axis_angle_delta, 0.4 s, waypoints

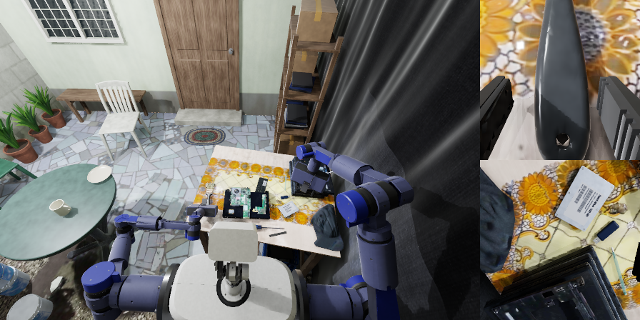R 466 -304 252, -1 -1 -100, 50 87 -1, 70. L 485 202 22, 64 1 -77, 0 -100 -1, 39. Camera -108 -26 1096, 67 4 -74, 5 -100 0

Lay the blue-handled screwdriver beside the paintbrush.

right position: 0.0 0.0 0.0
left position: -4.2 -2.6 7.3; rotation: -0.05 0.00 -1.00 1.7; gripper: 3.8
